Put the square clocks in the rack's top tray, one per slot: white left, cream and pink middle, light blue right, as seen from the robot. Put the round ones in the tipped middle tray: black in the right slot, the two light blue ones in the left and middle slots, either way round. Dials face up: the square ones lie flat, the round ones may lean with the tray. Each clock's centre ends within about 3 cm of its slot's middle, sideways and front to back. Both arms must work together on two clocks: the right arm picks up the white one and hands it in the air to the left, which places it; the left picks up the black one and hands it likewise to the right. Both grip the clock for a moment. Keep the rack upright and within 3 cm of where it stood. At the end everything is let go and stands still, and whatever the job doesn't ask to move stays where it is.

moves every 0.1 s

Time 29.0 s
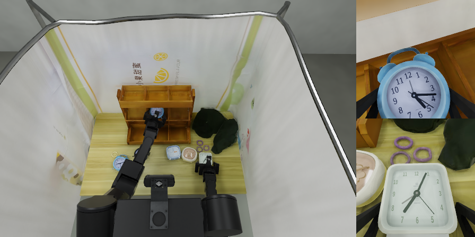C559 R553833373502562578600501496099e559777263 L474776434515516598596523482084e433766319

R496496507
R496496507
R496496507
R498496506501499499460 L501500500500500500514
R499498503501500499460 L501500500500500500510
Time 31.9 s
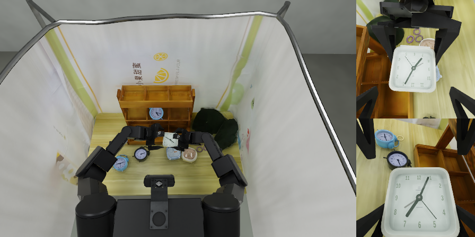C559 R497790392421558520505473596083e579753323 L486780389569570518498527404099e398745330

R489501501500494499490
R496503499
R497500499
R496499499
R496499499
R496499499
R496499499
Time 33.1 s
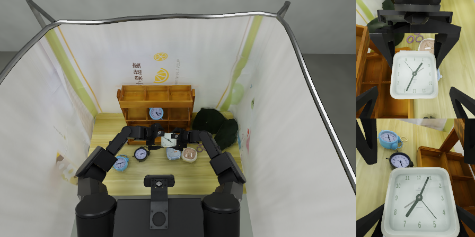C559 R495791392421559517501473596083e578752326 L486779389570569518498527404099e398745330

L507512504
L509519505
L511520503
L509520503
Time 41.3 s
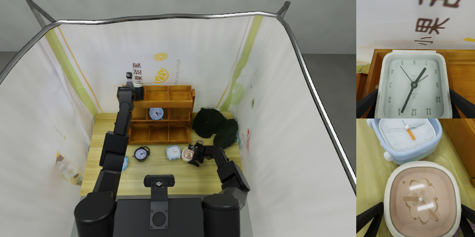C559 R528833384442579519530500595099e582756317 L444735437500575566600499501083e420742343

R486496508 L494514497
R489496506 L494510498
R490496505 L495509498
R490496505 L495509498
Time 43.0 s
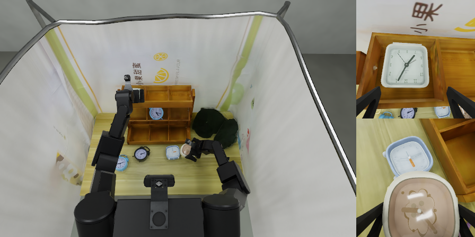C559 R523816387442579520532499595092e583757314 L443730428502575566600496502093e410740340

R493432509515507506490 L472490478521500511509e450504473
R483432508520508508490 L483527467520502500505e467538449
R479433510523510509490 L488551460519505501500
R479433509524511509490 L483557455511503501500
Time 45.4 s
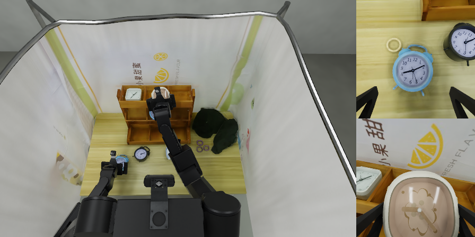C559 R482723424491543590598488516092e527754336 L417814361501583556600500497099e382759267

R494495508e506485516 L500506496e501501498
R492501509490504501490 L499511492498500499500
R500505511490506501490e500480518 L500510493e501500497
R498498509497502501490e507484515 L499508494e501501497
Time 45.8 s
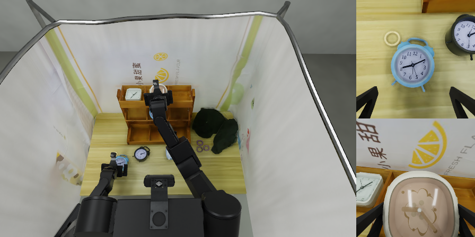C559 R478723427493552585599493512092e525745343 L417817359502584554600500497099e382759266

R493501508492503501490 L500502499
R501504510492505501490e500481514 Le501501500
R501500509497503501490e507484513 Le501501500
Re511492507 Le501501500
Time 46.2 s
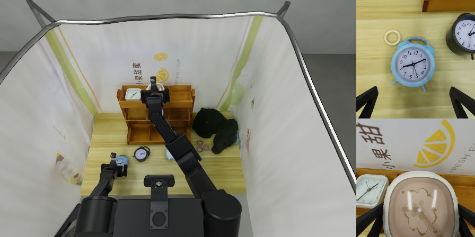C559 R475723429494557582599497510092e525739348 L416817359502584553600500497099e382759266

R500503510491505501490
R501501514488507502490
R498498511494504502490e499477514 Le500500500
R493501504495502502490e502481511
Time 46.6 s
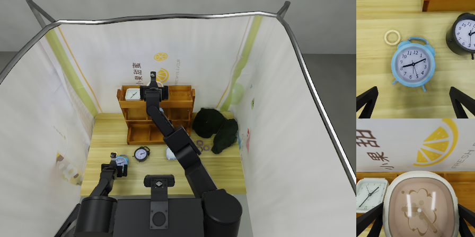C559 R474722432496566575600501504092e524732352 L416817359502585553600500497099e382759266

R500503504497501498490
R507502506
R506503502
R506503502
R506503502
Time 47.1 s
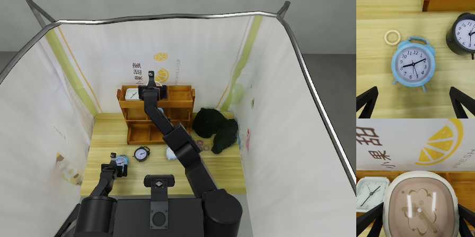C559 R473723432497567574600500504092e524729354 L416817359502585553600500497099e382759266

R506503502
R504502502
hold
hold
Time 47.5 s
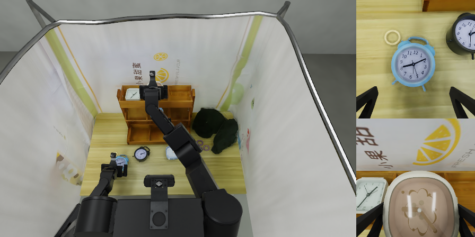C559 R474723433498568574600500503092e524729354 L416817359502585553600500497099e383759266

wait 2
R501504507498501500490 L500507502500499500500
R501508514496501500490 L501515505500498500500
R501511520493500500490 L502523506
R499505512496500500490e504479510 L505514506e509507507
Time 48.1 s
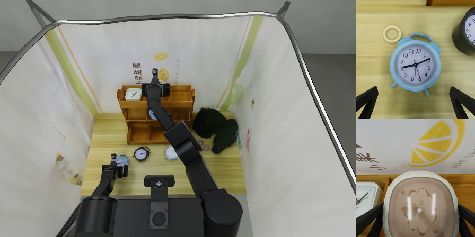C559 R476728438498573568600502501092e525726356 L416823359501585553600500499099e385761267

R497506512495501500490e502476511 L503514508
R498510510496499496490 L502515513
R503518508494501498490 L503518517
R498523500495500499490 L504513518
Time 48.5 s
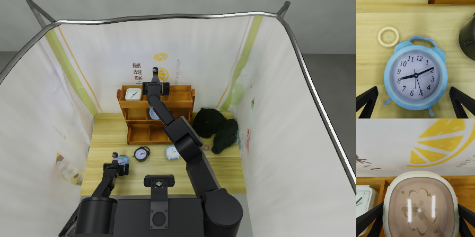C559 R477732442499577564600500501092e525720358 L416829364500585553600500499099e387763271

R498521496496500500490e503499501 L503509519
R494515494497499500490e504497502 L503504515
R499509497499499496490 L504502512
R503505500 L505501506
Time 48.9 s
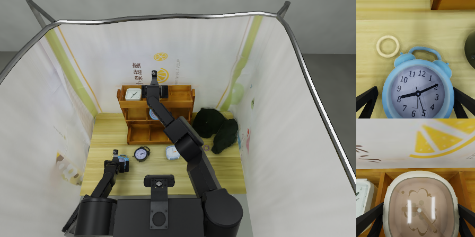C559 R474737440498579561600501502092e525720358 L415830369500585553600501500099e389764276

R503504500 L505501503
R501502500 L505499502
L505499502
L505499502
L505499502
R500501499500499499514 L505499502500500499460
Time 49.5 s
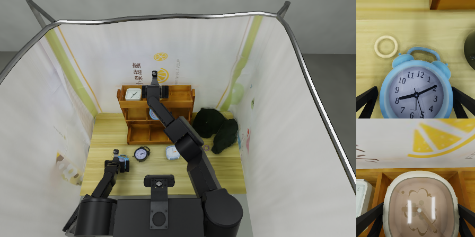C559 R475738441498580560600501502092e525720358 L416831369500585553600500499092e389764276

R500501500500499500509 L503499502500500500460
R500501500500500500508 L502499502500500500460
L500499501500500500460
L500499501501500500460
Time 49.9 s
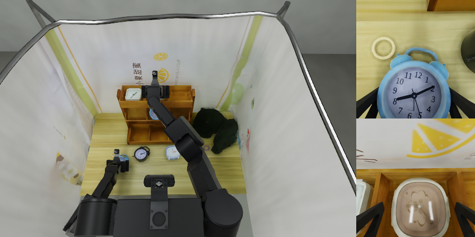C559 R475738441499579561600500502099e526720358 L417830370501585553600500499085e389764277

hold
hold
R498490495 L500490500
R498481490 L500480500
R500465484504499500500 L501459503
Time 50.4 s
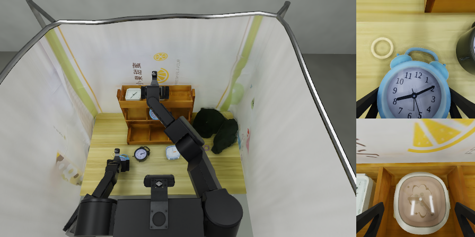C559 R475736437499581558600500502099e527720359 L418827369501586551600499500085e389764276

R503453480507499500500e524483508 L499442505504500500490
R508464475515498500500e535496504 L503434517513498500490
R514477473522496497500 L512435524519497499490
R515508460524494498500 L525444531524497497490
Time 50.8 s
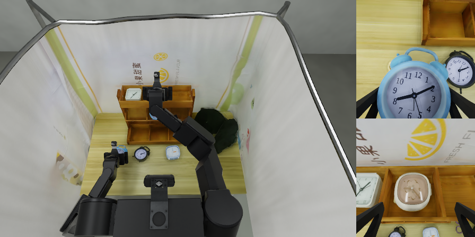C559 R480723428499566575600499502099e539721358 L419804376498576565600499504085e388763277

R517532450524494499500 L532448538528496496490
R517548448515493500500 L533454541526495495490
R516549453510494500500e536546464 L528454545526495497490
R513549462503496500500e527535468 L525458548524495498490
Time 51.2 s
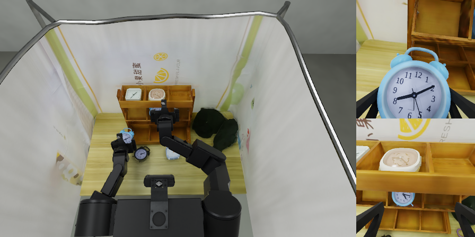C559 R488742411494549587600498508099e554743345 L431784394495545589599492510085e401770283

R511555466496496499500 L522466548521495497490
R511560470492498500500 L521472550519495498490
R511563470490498500500 L518474552517495499490
R512563471490498499500 L516479552514496499490
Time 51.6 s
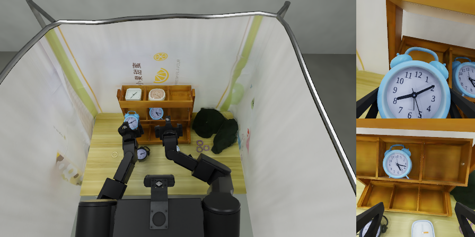C559 R493766400492557581599499511099e561754333 L439770415490517598598485513085e414771299

R512562471490498499500 L513482550512497499490
R513563472489499499500 L507492536507498499490
R514564473489499499500 L502498525503498499490
R517565474490500498500 L497503511
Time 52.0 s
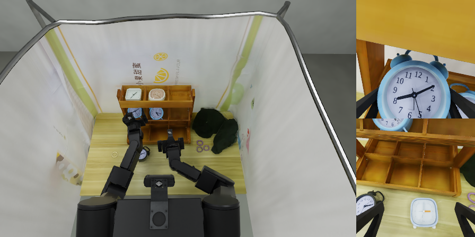C559 R495789389488567573599500516099e565762321 L443765428488506599598483513085e420769310

R521566475489501498500 L498504504
R519564475489500498500 L498501500
R519558478491501498500
R516544483493501498500
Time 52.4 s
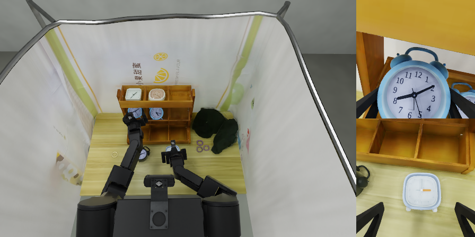C559 R500812380487576564598501518099e568767311 L443766429487507599598484514085e421768311

R513531488495501498500
R509515496497501499500
R507507499
R505503500
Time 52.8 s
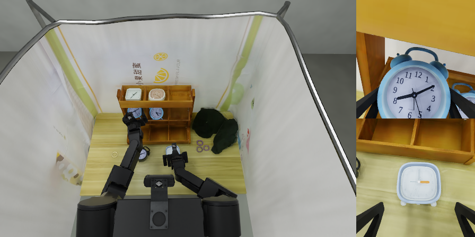C559 R501817378488578562598501518099e568767309 L442766429487507599598483514085e421768311

R505503500
R505503500
R504503499
R503502499
hold
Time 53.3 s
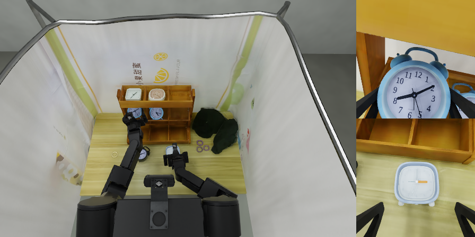C559 R502817378489578562598501517099e568767309 L442766429487507599598483514085e421768311

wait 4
R497508502500501500500 L500506504
R494516504500502500500 L500511507501500499490
R494524506 L499519509498499499490
R487524506 L499522510495499500490
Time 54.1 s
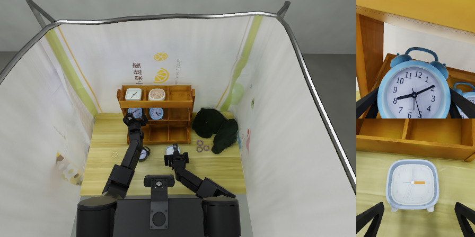C559 R503824380490578562599500516099e566768309 L443770430487506599597481514085e422768312

R490521510 L500518511494500500490
R494520515 L499516510493500500490
R494512520 L499513507494499501490
R493504526 L500510505496499501490
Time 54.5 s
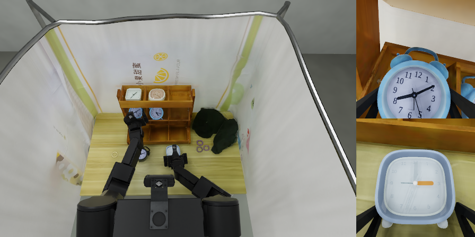C559 R502834383491580560599500516099e561769310 L442776433487514598597482515085e423767314

R492496525 L502506504
R492494519 L501502503
R492495511 L500500503
R492494508 L500499503
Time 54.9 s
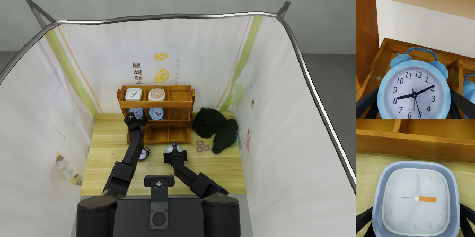C559 R502834387492580560599499515099e558768313 L443777433487515598597482516085e423767315

R491492508 L500499502
R491492508 L500500502
R491492508 L500500502499501500514
R491492508 L500501501499500500509
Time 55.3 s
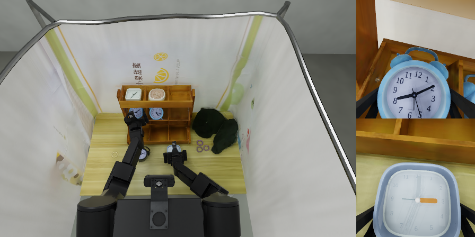C559 R501834388491579560599499515099e558768314 L443776434487515598597482516089e423767315

R492493506 L499499500500500500508
R496496503
R499498501
L499502499
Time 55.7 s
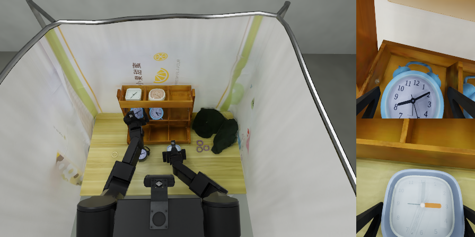C559 R500833389491579561599500515099e557768314 L443776434487515598597482516092e423767315

R499499501500501500460 L499499490
R499499500500501500460 L501495481
R498488500501500500460 L504489464501501501500
R499478500501500500460 L502490452500502502500
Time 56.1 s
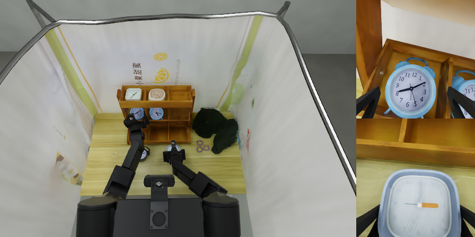C559 R499831389492580560599500514091e558768315 L444774425487517598597482516092e421769309

R499455503502499500460 L500503449497507503507
R502439505503499500490 L499515452495512505507
R502427511509498501490e521491505 L494531454492515508500
R500423512512498501490e516492506 L493543454489517508500
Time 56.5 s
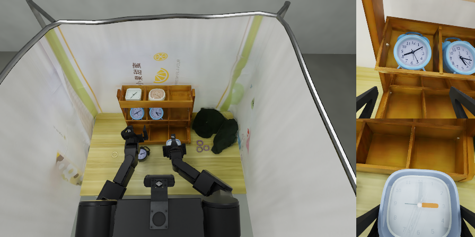C559 R500810390492578563599499514091e563765317 L445783407503526596599489499098e409771293

R499427510512500503490 L493549454487518508500
R504425515515501501490 L493549454487518508500
R506426515515501500490 L493548454487518508500e468488474
R504428512515500501490 L493550454487518509500e472487478
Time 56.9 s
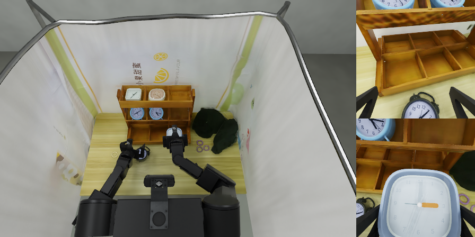C559 R501781396493566575599499511091e566760323 L445801389526544586596497473098e395767282

R503429511515500501490 L492549457487515508500
R504430511514500500490 L488549460487514508500
R505429512514500500490e504485517 L491537469491511506500
R506429512514500500490e502486516 L492528477493507505500
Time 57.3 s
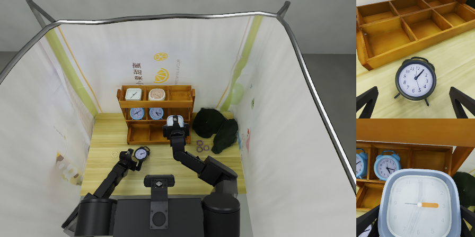C559 R503754401493551586599497510091e568753331 L443816376537557573590500455098e388763279

R508432517511502502490 L496515488496503503500
R507431524509502501490 L496507494
R509438538502503501490 L497504496
R509448547495504502490 L497504496
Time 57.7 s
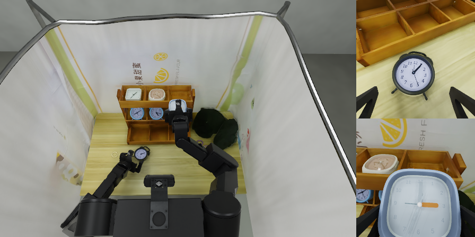C559 R505730412494547588600498508091e567742342 L443818375537559572589500454098e387762279

R511468556487506501490 L497504496
R513483558482506500490 L497504496
R513496546484506500490 L497504496
R512501533488505500490 L497503497
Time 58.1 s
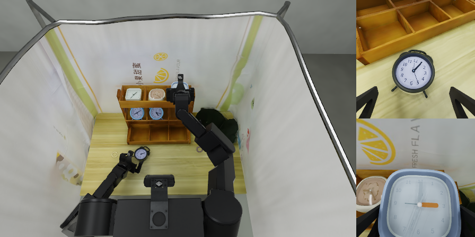C559 R507722431497564576600500504091e562726354 L443819374537559571589500454098e387762278

R507507515493503500490 L498502499
R503503506498502500490
R501502501e502496501
Re502496501
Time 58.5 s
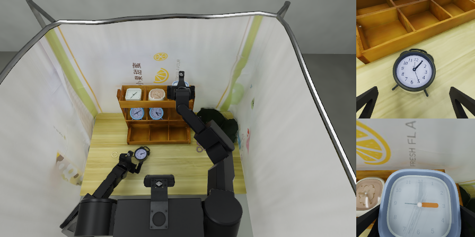C559 R508723433498568573600501502091e561724355 L442819374537560571589500454098e387762278

R502499501
R502500501
hold
hold
hold
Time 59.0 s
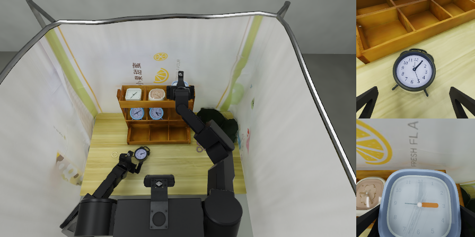C559 R507723433498568573600501503091e561724355 L442819374537560571589500454098e387762278

hold
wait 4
R502505507497499500490 L502507501500498499500
R503509514495498500490 L504515502500496499500
R505516519492498500490 L506522504499497500500
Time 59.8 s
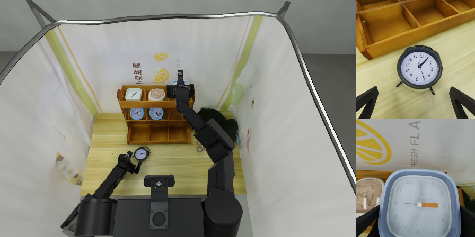C559 R508725436496571571600499506091e561722356 L441823374534560572590501457098e388763279

R504519521490498501490 L514523506
R503522515491500501490e497490505 L513520512
R498524507492500502490e497494503 L510514520
R497524499494499499490 L511508522
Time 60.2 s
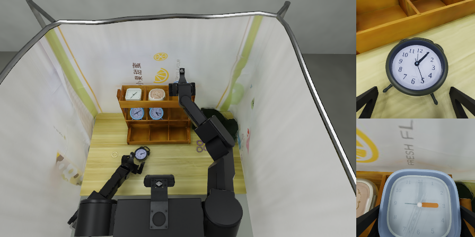C559 R509733442495578563600501507091e560719357 L443831377534561572590500457098e393766283

R499522496495500500490 L514506520
R498520495496499500490 L514502516
R497520495496499501490 L512499514
R496517495496500501490 L509497509
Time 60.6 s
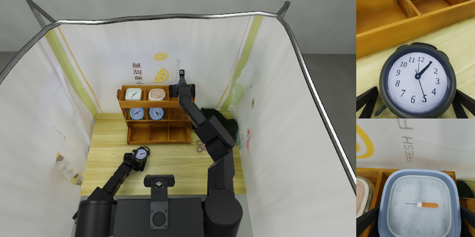C559 R510736441495579561600501507091e560720357 L445834382533561571591500458098e396767288

R497513496e500501500 L507497506
R497509497e501500500 L508496505
R497507498 L508496505
R500504499 L508496505
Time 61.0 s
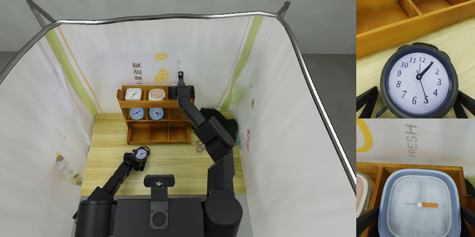C559 R508738440494580559600501508091e560720357 L445834382533561571591500458098e396767288

R500503499 L508496505
R499504499500500500514 L507496504501500499460
R499503499500500500508 L504497503501500499460
R499502499500500500507 L502498501501500500460
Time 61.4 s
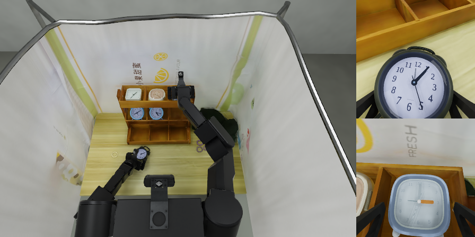C559 R508738440494580559600501508096e560720357 L447833383534561572590500457085e397767289

R499502499 L500499501500500500460
L501499500500500499460
hold
hold
R500492495 L500489501
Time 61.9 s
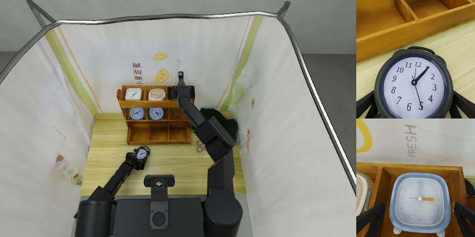C559 R508739440495581559600501507097e560720357 L447833383534561572590500457085e397767288

R501481490 L500479501
R499464482502497500500 L501457501502501499490
R501452476504495499500 L499442502502502500490
R496460469510488498500e532483495 L502448502505509501490
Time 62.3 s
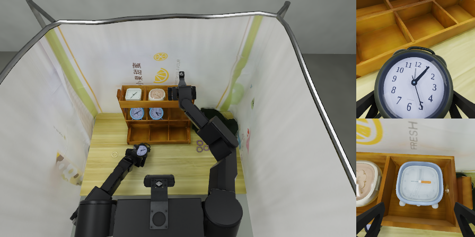C559 R508729432492581559599502511097e565718356 L449818383536561570589500454085e393765288

R488477462514481498500e537492489 L511457505507515501490
R484503450513475495500 L515475506506521503490
R479518444511471496500 L519479511508526503490
R476532444508469496500 L515487513507526505490
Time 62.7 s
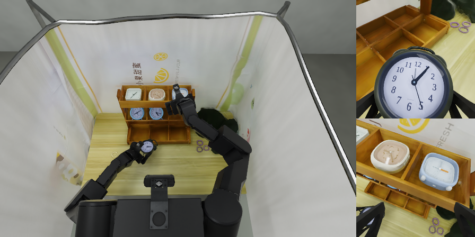C559 R502730414473569567589492544097e579721349 L460806385559554560568507427085e388759297

R479533450509470496500 L511496512506526507490
R482538459507471496500 L511497511506526507490
R482547462504470496500 L511496512506525507490e505481541
R484555471503471495500 L511495512506523506490e509481539
